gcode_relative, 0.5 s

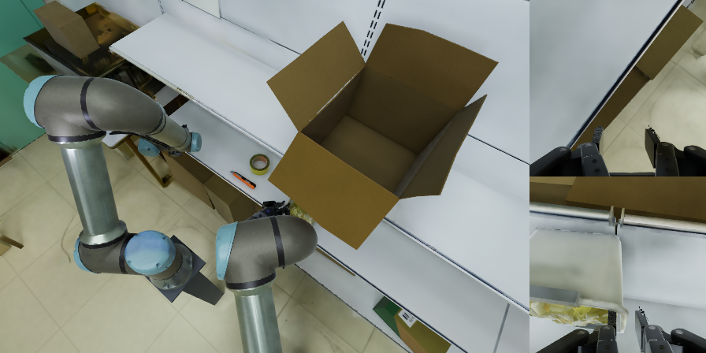R 470 157 105, 84 -6 -53, -2 99 -14, 22. L 385 717 123, 12 5 -99, -78 -62 -13, 47. Camera 51 -58 1172, 39 30 -87, 61 -79 0

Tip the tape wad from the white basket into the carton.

T1 G91 G1 X2.0 Y0.5 Z-4.3 A-0.1 B1.0 C0.0 S22.4
T2 G91 G1 X0.0 Y0.0 Z0.0 A0.0 B0.0 C0.0 S46.1
